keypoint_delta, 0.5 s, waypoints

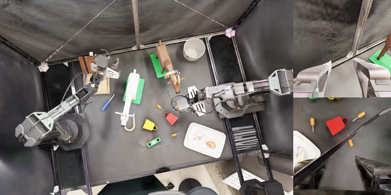R 231 1183 141, -24 96 -14, -35 5 94, 49. L -166 1137 382, 34 51 79, 93 -6 -36, 39. Camera 1346, 1 99 15, 100 -1 0

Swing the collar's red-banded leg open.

R572474645406456484413449496 L563485512569493414595496467
